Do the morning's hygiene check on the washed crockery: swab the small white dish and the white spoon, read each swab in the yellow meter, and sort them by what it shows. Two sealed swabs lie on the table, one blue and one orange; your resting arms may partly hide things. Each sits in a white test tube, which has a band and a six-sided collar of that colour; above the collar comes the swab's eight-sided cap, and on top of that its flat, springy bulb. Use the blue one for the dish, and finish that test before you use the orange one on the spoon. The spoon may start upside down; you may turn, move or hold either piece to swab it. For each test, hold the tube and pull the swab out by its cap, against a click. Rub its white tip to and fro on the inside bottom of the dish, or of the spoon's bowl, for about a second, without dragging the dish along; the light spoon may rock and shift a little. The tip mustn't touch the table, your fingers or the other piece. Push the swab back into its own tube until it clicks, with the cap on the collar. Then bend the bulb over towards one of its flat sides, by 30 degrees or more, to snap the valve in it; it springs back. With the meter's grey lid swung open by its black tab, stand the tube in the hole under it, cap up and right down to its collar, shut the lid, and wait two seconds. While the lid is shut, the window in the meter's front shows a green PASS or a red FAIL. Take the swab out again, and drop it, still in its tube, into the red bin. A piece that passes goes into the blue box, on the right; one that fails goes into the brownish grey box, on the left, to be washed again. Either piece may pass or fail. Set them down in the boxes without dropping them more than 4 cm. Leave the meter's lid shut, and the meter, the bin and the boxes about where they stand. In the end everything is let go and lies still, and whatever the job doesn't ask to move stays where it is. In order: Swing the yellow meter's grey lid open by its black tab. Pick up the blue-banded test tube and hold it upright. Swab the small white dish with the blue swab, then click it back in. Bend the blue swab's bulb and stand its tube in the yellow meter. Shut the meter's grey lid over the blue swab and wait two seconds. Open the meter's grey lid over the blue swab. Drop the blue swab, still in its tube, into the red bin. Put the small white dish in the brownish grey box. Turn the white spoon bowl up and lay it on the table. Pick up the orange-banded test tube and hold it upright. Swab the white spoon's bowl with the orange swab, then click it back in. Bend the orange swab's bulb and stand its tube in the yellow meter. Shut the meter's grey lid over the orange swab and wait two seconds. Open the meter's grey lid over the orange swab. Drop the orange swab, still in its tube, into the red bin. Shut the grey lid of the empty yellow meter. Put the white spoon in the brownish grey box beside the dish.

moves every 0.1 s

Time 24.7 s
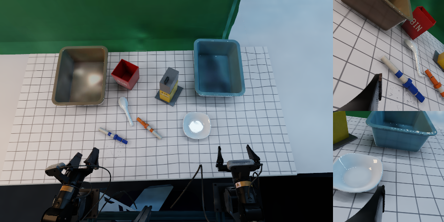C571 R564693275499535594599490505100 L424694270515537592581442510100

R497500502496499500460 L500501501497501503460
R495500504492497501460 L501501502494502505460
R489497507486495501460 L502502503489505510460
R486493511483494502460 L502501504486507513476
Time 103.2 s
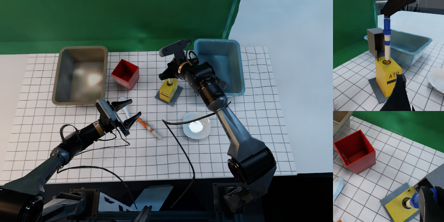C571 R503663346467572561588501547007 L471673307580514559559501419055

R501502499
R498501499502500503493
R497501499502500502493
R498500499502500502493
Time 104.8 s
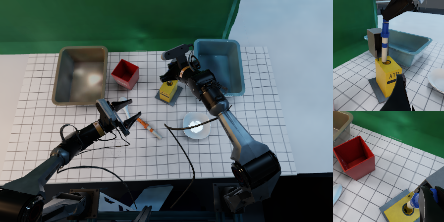C571 R503664347464566566588501547007 L471673307580514559559501419055

hold
R500503500
R500503500
R499503500
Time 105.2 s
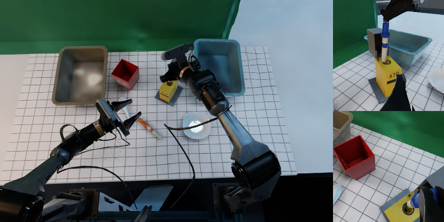C571 R503665347464566566588501547007 L471673307580514559559501419055

R500503500
R499495497496500499493
R499488495493499499493
R499490495494499499493
R499495497497500500493
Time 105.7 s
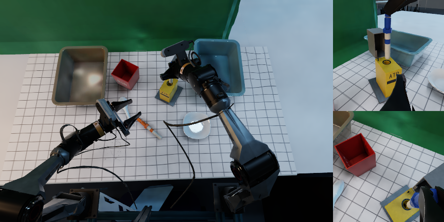C571 R503661346466570563588502547007 L471673307580514559559501419055

R498501498
R498501500
R497501500
R497501500
R497501500
R497501500
R497501500
R497501500
R497501500
R497501500
R497501500
R497500500
R498500500
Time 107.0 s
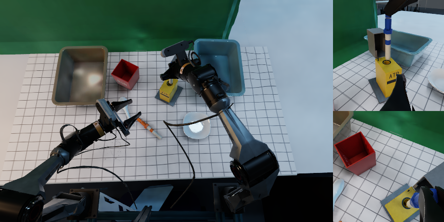C571 R503662346466571562588502547007 L471673307580514559559501419055

R498499499
R498499499
R498499499
R498499499
R498499500
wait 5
R498499500
R498499500500500502493
R498502500
R499506500
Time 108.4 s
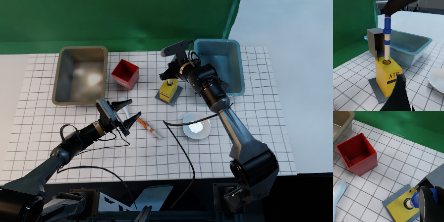C571 R503662346465570562589503546007 L471673307580514559559501419055

R499509500
R500510500
R500510500
R500509500
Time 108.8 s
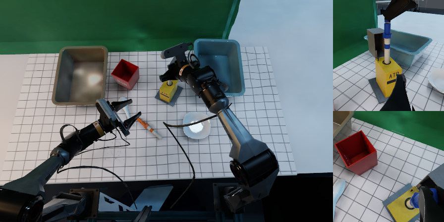C571 R503665346465571561589504546007 L471673307580514559559501419055

R500509500
R500509500
R500509500
R500509500
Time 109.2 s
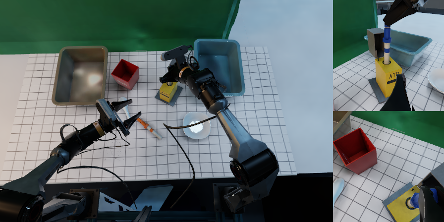C571 R503668346465571561589504546007 L471673307580514559559501419055

R500509500
R500509500
R500509500
R500509500
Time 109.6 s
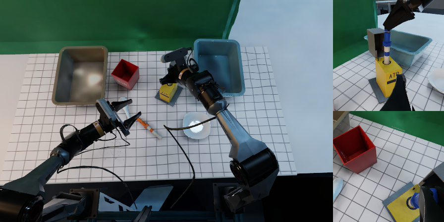C571 R503671346465570562589505546007 L471673307580514559559501419055

R500509500
R500510500
R500511500
R500511500
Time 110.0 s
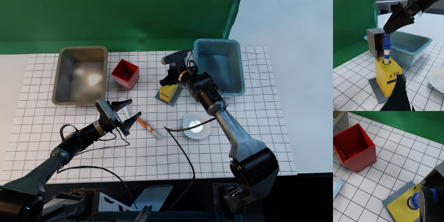C571 R503673346465570562589505546007 L471673307580514559559501419055

R500512500
R500512500
R500512500
R500512500
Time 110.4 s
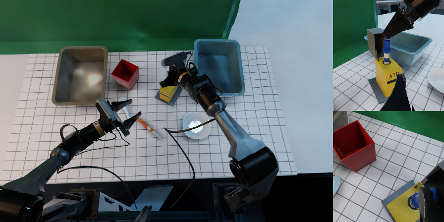C571 R503676346465570562589505546007 L471673307580514559559501419055

R500512500
R500512500
R500512500
R500512500
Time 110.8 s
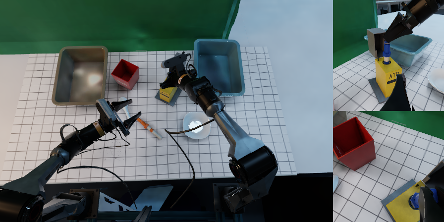C571 R503679346464570562589505546007 L471673307580514559559501419055

R500512500
R500512500
R500512500
R500513499
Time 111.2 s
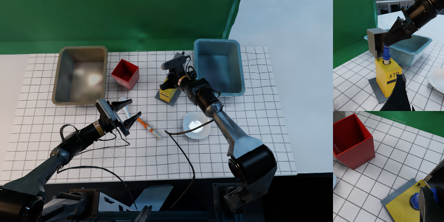C571 R503682346464570562589505546007 L471673307580514559559501419055

R500513499
R500510499
R500506500
R500504500
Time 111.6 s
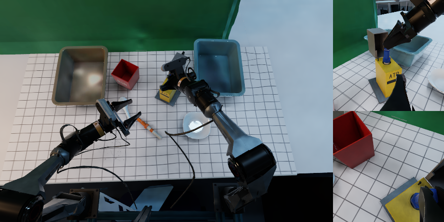C571 R503684346465570562589505546007 L471673307580514559559501419055

R501503499
R501503499
R500503499
R500503499
R500503499
R501503500
R501503500
R501503499
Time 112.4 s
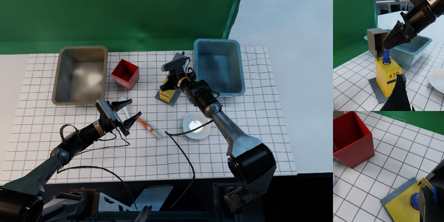C571 R503684346464570562589504546007 L471673307580514559559501419055

R500503499
R500502499
R500502499
R501502500
R501502500
hold
R500502499
R500502499
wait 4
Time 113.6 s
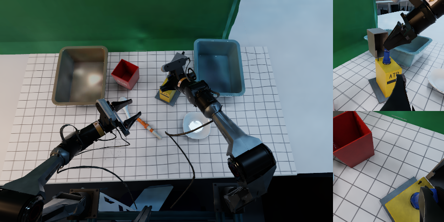C571 R503684346465570562589504546007 L471673307580514559559501419055

hold
hold
hold
R500500500501500500533 L508499509500499502513
R500500500501500500533 L516499518500498505513
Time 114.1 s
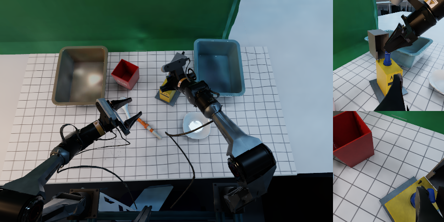C571 R503685346465570562589504546024 L472672309580513559559502420064

R503493496500500500524 L523500528499495508507
R505486492500500500506 L526505533497493509500
R506481489 L527507535497492510500
R505484489 L519507526497494508500
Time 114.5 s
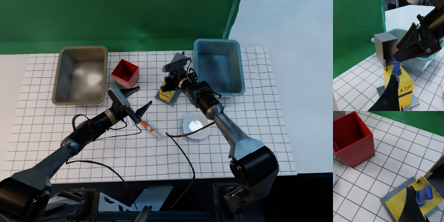C571 R503681344464569563588504546039 L480670319574520564564506423067

R511487483503500500500 L519507526497494508500
R517489476507501501500 L523507528496493507500
R521487473511501502500 L527506533496492508500
R515485482511501502500 L520507524496493507500
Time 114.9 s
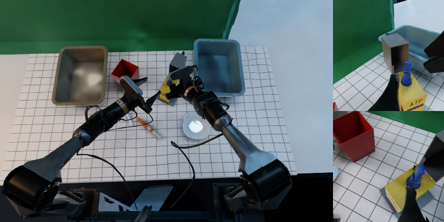C571 R508679337463565567589503546039 L488670329568526568569508428067

R516488485513501502500 L520507524496493506500
R518491483514501503500 L523507527495492506500
R521494480516501504500 L527506532494490506500
R516493486513501503500 L520506523495492506500
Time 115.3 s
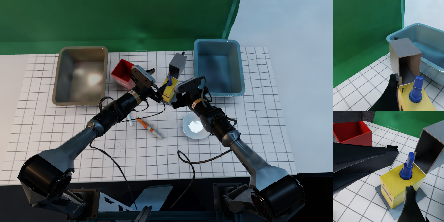C571 R513679330462554575589498546039 L495670338561531573575508434067

R516492486513501504500 L520507523495492505500
R518492483514500505500 L523506526494492504500
R521493479515500507500 L527506531494491504500
R515493484512499505500 L520507521494493504500
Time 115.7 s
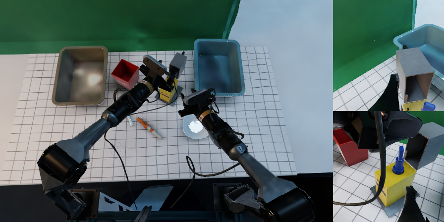C571 R520678325460541582589497545039 L502669348553536577580508441067

R516493482512499506500 L519510522493492503500
R519493479514500507500 L520512527492490502500
R521494476515500509500 L522513530492490501500
R518493478513500508500 L519517527493491501500
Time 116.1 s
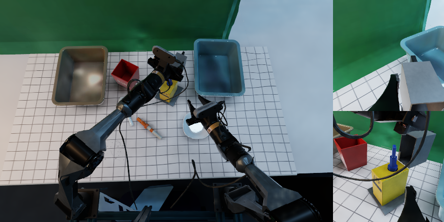C571 R526678318458527587590498545039 L508671358545541580586504449067

R515492482511499508500 L516519523494492501500
R511493485509499506500 L513518519495494501500
R509494488507499505500 L510516515495495501500
R505495492504499503500 L508515510496497501500
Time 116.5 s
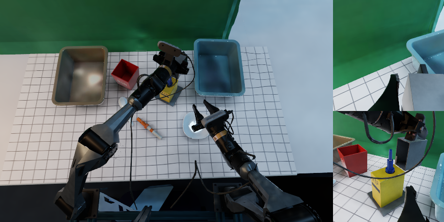C571 R530677313456516588589500545039 L512675366540544581590500456067

R502495496502500502500 L507514507498499502500
R501496498 L506513504
R500497499 L505512504
R500498499 L505511504
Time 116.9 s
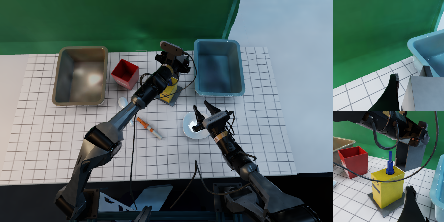C571 R531677313456515588589500545039 L514678368539544581590500456067

R500498499 L504510504
R501498499 L504511504
R500498499 L502509502
R500498499 L500507501
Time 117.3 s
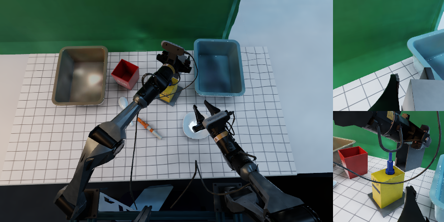C571 R531677313456515588589500545039 L515680369539544581590500456067

R500498499 L500505500
R501498499 L500504500
R500498499 L499505500
R500498499 L499505499
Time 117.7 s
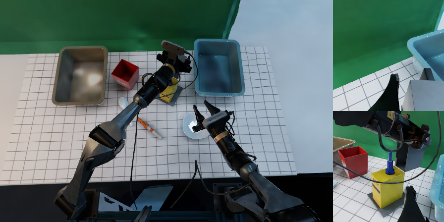C571 R531677313456515588589500545039 L515680369539544581590500456067

R500498499 L499506499
R501498499 L499506499
R500498499 L499506499
R500498499 L499506499
R500498499 L499506499
R501498499 L499505499
R500498499 L499505499
R500498499 L500504500
R500498499 L500503500
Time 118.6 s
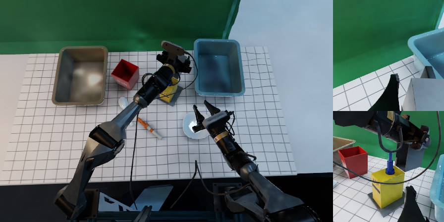C571 R531677313456515588589500545039 L515680369539545580590500456067

R501498499 L500503500
R501498499
R501498499
R501498499
R500497499
R500497499
R500497499
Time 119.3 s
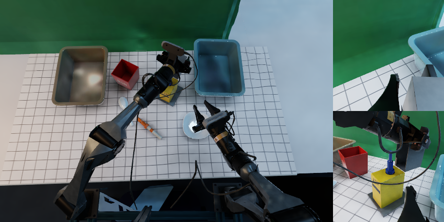C571 R531677313456515588589500545039 L515681369539546580590501456067

R501498499
R501498499
R500498499
R500498499
R500497499 L502498499500500499495
R500498499 L503499498500500499495
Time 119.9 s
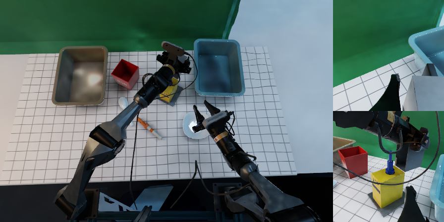C571 R531677313456515588589500545039 L514681369538546580590501456065

R500498499 L503499498500500499495
R501498499 L503499498500500500495
R501498500 L503499498500500500495
R501498500 L502498499500500500495
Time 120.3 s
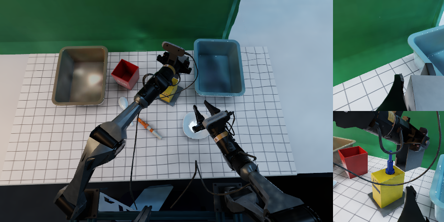C571 R531677313456515588589500545039 L515682369538546580590501456058

R500498499 L502498499500500500495
R500498499 L502498499500500500495
R500498499 L499494495499501500495
R500498499 L496490490499501500495
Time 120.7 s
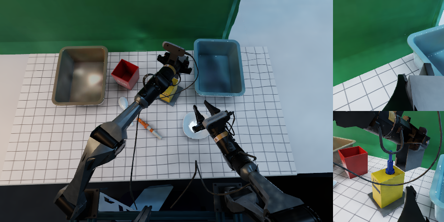C571 R531677313456515588589500545039 L515681368538547580590502456051

R500498499 L489484481497502501495
R501498499 L484478474496502501495
R501498500 L482482468496502501495
R501498500 L481488465496501501495
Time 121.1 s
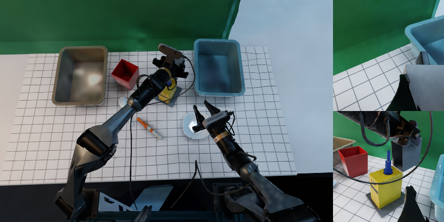C571 R531677313456515588589500545039 L510678360538553576589501455048

R500498499 L481498465496500502495
R500497499 L482504465497500502509
R500498499 L484512466497501502500
R500498499 L485520468496501502500
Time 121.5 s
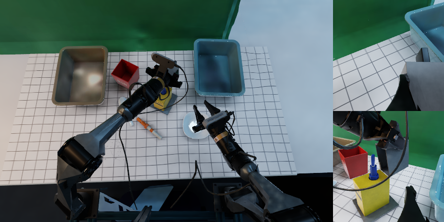C571 R531677313456515588589500545039 L504678349538555574589501454048

R500498499 L487531471495501503500
R501498499 L488539474494500504500
R501498500 L491539480494500504500
R501498500 L492542484493499505500
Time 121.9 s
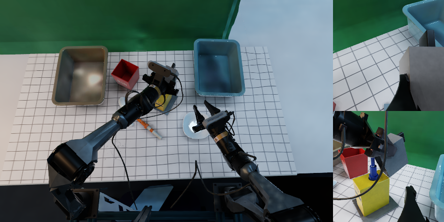C571 R531677313456515588589500545039 L502681343539555574588500453048

R500498499 L493545486493499505500
R500498499 L493546487493499505500
R500498499 L493546488492499505500
R500498499 L494542489493499505500
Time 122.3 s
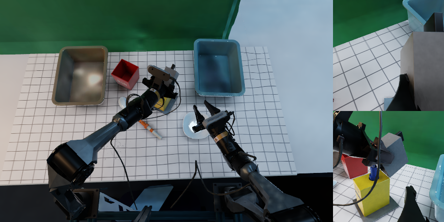C571 R531677313456515588589500545039 L501685342539555574588500453048

R501498500 L494541490493499505500
R501498500 L494541491493499504500
R501498499 L495541492493499504500
R500498499 L495541492494499504500
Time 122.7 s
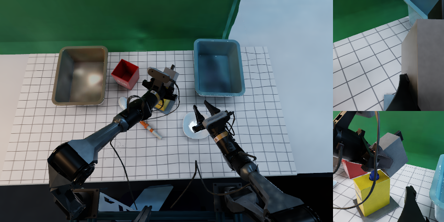C571 R531677313456515588589500545039 L501688341539556573588500453048

R500498499 L495541492494499504500
R500498499 L495539493494499504500
R500498499 L495536493494499505500
R500498499 L495533493494499504500
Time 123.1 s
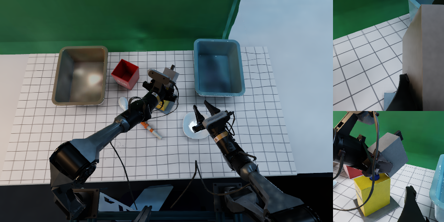C571 R531677313456515588589500545039 L501690341539556573588500453048

R500498499 L495531493494499504500
L495530493494499504500
L495530493494499504500
L495530493494499504500
L495530493494499504500
L495529493494499504500
L495530493494499504500
L495530493494499504500
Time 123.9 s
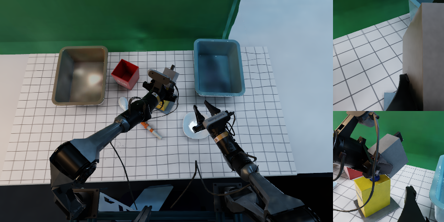C571 R531676313456514589589500545039 L501690341538556573588501453048

L494509491494499504528
L494488489494499504528
L492487485493500505516
L492485483493500504500
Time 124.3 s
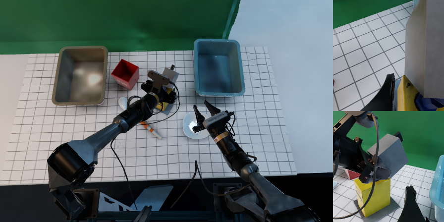C571 R531676313456514589589500545039 L498691337534564569589502454075

L489495477491501504500
L485505471489501506500
L487516474490501505500
L491524480492500504500
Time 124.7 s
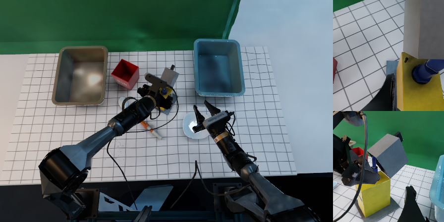C571 R531676313456514589589500545039 L494692330531572562588502453075

L495524487495500502500
L498520493
L501518498
L503516501
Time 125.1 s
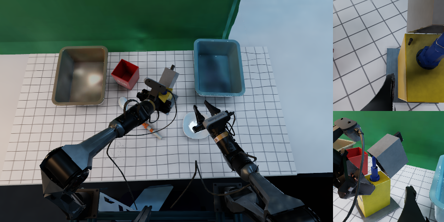C571 R531676313456514589589500545039 L493698328530575559589501454075

L503514501
L503511501
L502510501
L502510501
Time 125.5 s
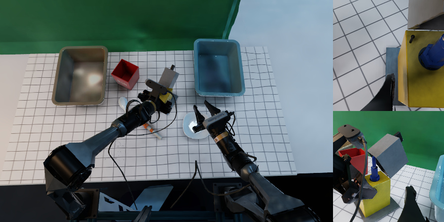C571 R531676313456514589589500545039 L494701329530575559589501454075

L502511502
L502510502
L501507501
L501504500
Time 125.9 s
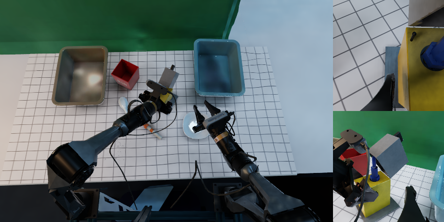C571 R531676313456514589589500545039 L494703329530575559589502454075

L500502500
L500502500
L500503500
L500502500
L500502500
L500503500
L500503500
L500503500
L500503500
L500503500
